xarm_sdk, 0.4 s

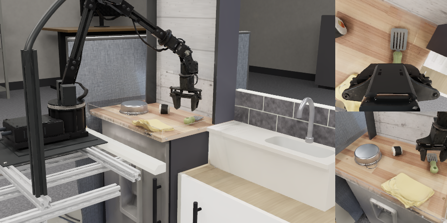R 335 -85 52, 8 3 -100, 41 -91 0, 43. Camera -426 -921 322, 62 75 -25, 77 -64 1
arm.set_servo_cartesian([334.9, -85.0, 51.8, 179.9, -5.0, 24.0])
arm.set_gripper_position(704)

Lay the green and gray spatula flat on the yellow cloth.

arm.set_servo_cartesian([341.5, -96.1, 50.3, 179.2, -1.2, 21.9])
arm.set_gripper_position(693)
